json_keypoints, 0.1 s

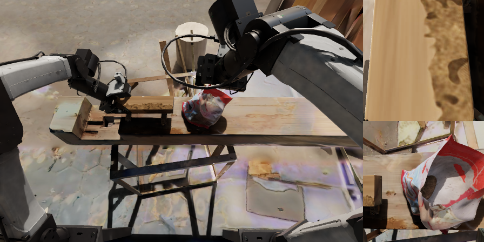R 386 -116 234, 49 16 -85, 0 -98 -19, 75. L 426 168 63, 4 -66 -75, -100 0 -6, 57. Camera 53 -39 585, 50 2 -86, 2 -100 -1
{"right": {"points": [327.1, -134.9, 336.4, 386.4, -68.9, 242.7, 386.1, -162.2, 224.9]}, "left": {"points": [420.8, 248.1, 152.1, 387.5, 168.4, 60.3, 464.0, 168.3, 64.7]}}

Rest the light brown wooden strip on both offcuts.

{"right": {"points": [334.1, -121.8, 333.6, 406.9, -79.5, 236.1, 378.4, -167.9, 221.7]}, "left": {"points": [419.2, 247.9, 126.2, 401.0, 168.4, 36.4, 435.9, 168.3, 36.2]}}
